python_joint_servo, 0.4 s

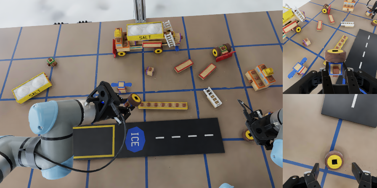R joints 54 -99 145 -138 -89 -141, 328 -441 47, 0 0 -100, 96 28 0, 76. L joints -95 -88 -138 -16 56 46, 430 49 174, 34 -59 -73, -87 -50 -1, 32. Camera 197 -27 807, 40 4 -92, -3 -100 -6
right.servo_j([0.950, -1.722, 2.535, -2.404, -1.555, -2.466])
right.gripper.move(0.076)
left.servo_j([-1.664, -1.540, -2.401, -0.271, 0.985, 0.798])
left.gripper.move(0.032)

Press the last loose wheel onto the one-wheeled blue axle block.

right.servo_j([0.956, -1.667, 2.551, -2.469, -1.562, -2.567])
right.gripper.move(0.075)
left.gripper.move(0.000)
